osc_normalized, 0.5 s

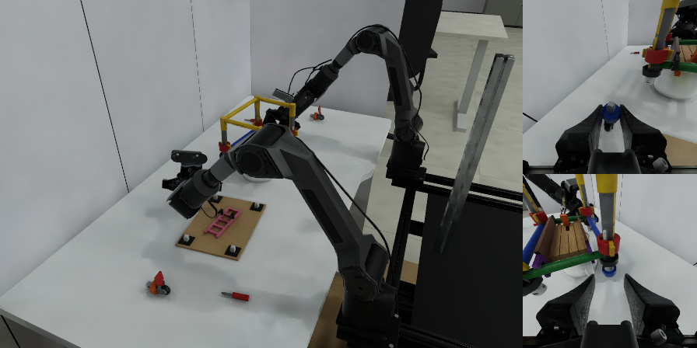R 405 -182 71, 42 79 -44, 88 -48 -1, 47. L 485 115 58, 45 -82 -36, -89 -44 -10, 27. Camera -31 842 643, 34 -77 -55, -91 -41 0

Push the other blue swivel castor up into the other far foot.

[0.000, 0.000, 0.000, 0.000, 0.000, 0.000, 0.05, -0.144, -0.215, -0.080, -0.051, 0.061, -0.185, 0.66]
